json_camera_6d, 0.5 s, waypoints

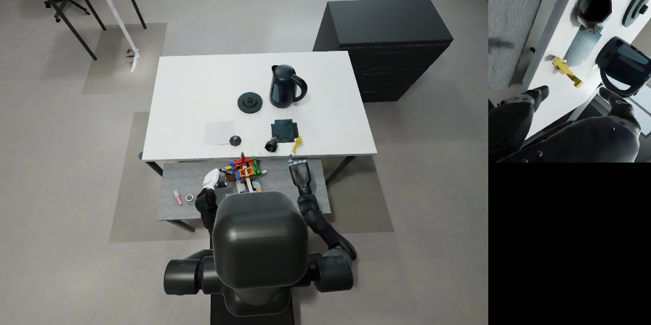R 234 -3 1050, 11 -54 83, -51 -75 -42, 57, tips -1 91 169, -5 167 181, -10 98 117, -31 99 119, -48 100 120. L -84 76 1114, 61 19 77, -24 -88 41, 38, tips -7 107 159, -6 170 168, 8 110 110, 33 113 109, 41 114 111. Camera 1092, -2 -40 -92
{"right": {"position": [0.234, -0.003, 1.050], "rotation": [-0.857, 0.377, 0.352, -0.505, -0.752, -0.423], "gripper": 0.057, "thumb": [-0.001, 0.091, 0.169], "index": [-0.005, 0.167, 0.181], "middle": [-0.010, 0.098, 0.117], "ring": [-0.031, 0.099, 0.119], "little": [-0.048, 0.100, 0.120]}, "left": {"position": [-0.084, 0.076, 1.114], "rotation": [-0.756, 0.437, 0.487, -0.243, -0.878, 0.411], "gripper": 0.038, "thumb": [-0.007, 0.107, 0.159], "index": [-0.006, 0.170, 0.168], "middle": [0.008, 0.110, 0.110], "ring": [0.033, 0.113, 0.109], "little": [0.041, 0.114, 0.111]}}

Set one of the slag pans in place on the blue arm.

{"right": {"position": [0.254, -0.011, 1.062], "rotation": [-0.919, 0.265, 0.290, -0.373, -0.823, -0.429], "gripper": 0.064, "thumb": [-0.001, 0.091, 0.169], "index": [-0.005, 0.167, 0.181], "middle": [-0.010, 0.098, 0.117], "ring": [-0.031, 0.099, 0.119], "little": [-0.048, 0.100, 0.120]}, "left": {"position": [-0.079, 0.074, 1.114], "rotation": [-0.760, 0.426, 0.491, -0.233, -0.883, 0.406], "gripper": 0.000, "thumb": [-0.007, 0.107, 0.159], "index": [-0.006, 0.170, 0.168], "middle": [0.008, 0.110, 0.110], "ring": [0.033, 0.113, 0.109], "little": [0.041, 0.114, 0.111]}}
